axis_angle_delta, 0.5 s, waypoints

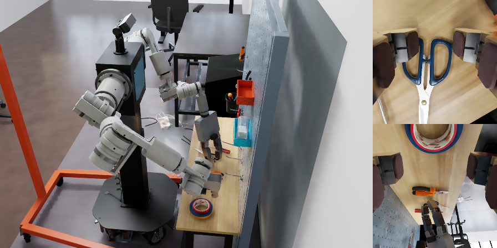R 444 -395 122, -2 52 -85, -99 8 8, 101. L 495 -25 19, 24 -17 -95, -58 -82 0, 58. Camera 490 -1623 1359, -8 82 -56, 99 10 0

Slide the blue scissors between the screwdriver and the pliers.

right position: -0.1 0.0 -0.3; rotation: 0.49 0.14 0.86 0.1; gripper: 10.1
left position: 1.7 -1.9 0.1; rotation: -0.46 -0.83 0.33 4.0; gripper: 5.7
